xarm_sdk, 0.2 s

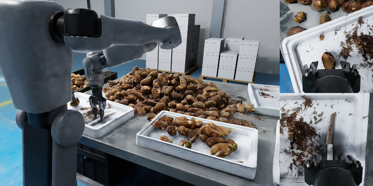R 242 -52 34, 0 1 -100, -10 -100 -1, 38. L 316 191 50, 29 -16 -94, -47 -88 1, 68. Camera -513 -703 530, 82 45 -35, 48 -88 0
right.set_servo_cartesian([241.9, -52.3, 33.7, -179.7, 0.3, -5.6])
right.set_gripper_position(314)
left.set_servo_cartesian([316.3, 190.6, 49.9, 179.6, -19.6, -27.7])
left.set_gripper_position(572)

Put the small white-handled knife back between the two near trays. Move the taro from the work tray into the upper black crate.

right.set_servo_cartesian([243.4, -51.9, 30.9, -179.6, 0.1, -5.7])
right.set_gripper_position(274)
left.set_servo_cartesian([319.8, 189.8, 45.8, 179.8, -19.8, -27.9])
left.set_gripper_position(547)
